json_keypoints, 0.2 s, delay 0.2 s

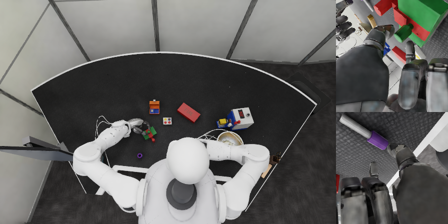R 251 16 59, -4 9 -99, -42 -90 -6, 35, tips -53 -75 197, -50 -118 197, -28 -79 95, -8 -80 88, 11 -86 81. L 401 222 62, -33 -64 -69, 94 -17 -29, 30, tips -49 79 191, -48 119 191, -26 85 90, -5 87 85, 13 92 75. Camera 33 53 1293, 40 2 -92, 6 -100 0
{"right": {"points": [256.4, 5.5, 178.0, 262.7, 41.3, 60.4, 239.4, -8.5, 56.8], "thumb": [-53.3, -74.6, 196.9], "index": [-50.2, -117.9, 196.8], "middle": [-28.1, -78.8, 94.6], "ring": [-7.6, -80.5, 88.4], "little": [11.3, -86.4, 80.9]}, "left": {"points": [440.8, 299.0, 145.1, 424.4, 217.5, 55.0, 377.7, 226.0, 69.5], "thumb": [-49.4, 79.5, 190.6], "index": [-48.3, 118.5, 191.3], "middle": [-26.5, 84.6, 90.4], "ring": [-5.0, 87.1, 84.6], "little": [12.7, 92.1, 75.0]}}

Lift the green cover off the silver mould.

{"right": {"points": [256.4, 5.5, 178.2, 263.0, 41.8, 60.6, 239.3, -8.8, 57.0], "thumb": [-53.2, -74.9, 196.8], "index": [-50.0, -117.1, 196.7], "middle": [-28.1, -78.9, 94.6]}, "left": {"points": [438.9, 294.9, 140.5, 423.5, 213.3, 50.2, 374.9, 222.0, 65.3], "index": [-48.2, 118.3, 191.2]}}
